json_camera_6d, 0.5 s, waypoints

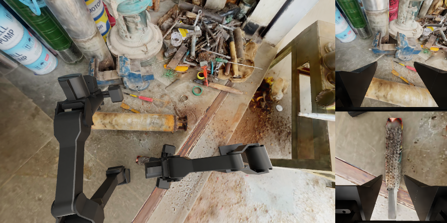R -21 273 669, -22 33 92, 17 -92 36, 50. L -274 -89 549, -13 -48 87, 99 -14 7, 86. Camera 766, 3 -36 -93
{"right": {"position": [-0.021, 0.273, 0.669], "rotation": [-0.961, -0.234, -0.146, 0.168, -0.916, 0.365], "gripper": 0.050}, "left": {"position": [-0.274, -0.089, 0.549], "rotation": [-0.085, -0.864, -0.496, 0.988, -0.139, 0.073], "gripper": 0.086}}

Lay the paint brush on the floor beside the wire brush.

{"right": {"position": [-0.026, 0.082, 0.637], "rotation": [-0.803, -0.569, -0.177, 0.488, -0.799, 0.352], "gripper": 0.052}, "left": {"position": [-0.274, -0.089, 0.549], "rotation": [-0.085, -0.864, -0.497, 0.988, -0.139, 0.073], "gripper": 0.086}}
